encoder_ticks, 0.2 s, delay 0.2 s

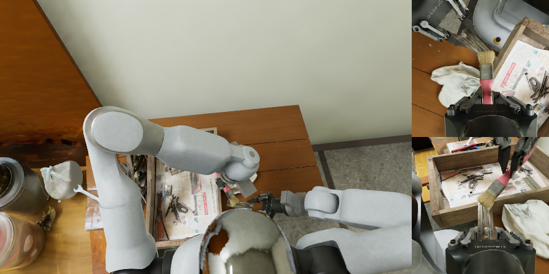R joints -90 -23 10 144 56 -6 -7, 211 -117 129, 19 64 -75, 96 -29 0, 32. L joints 121 83 -92 -116 -42 31 56, 285 -34 186, 9 5 -99, -47 88 0, 18. Camera -1 56 1182, 44 -3 -90, -6 -100 0
1020,1788,2167,3691,2683,1978,1971,32,3424,2997,1006,725,1574,2399,2682,18

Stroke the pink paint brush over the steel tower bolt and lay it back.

1020,1788,2167,3691,2683,1978,1971,0,3419,2972,1024,708,1589,2387,2679,0
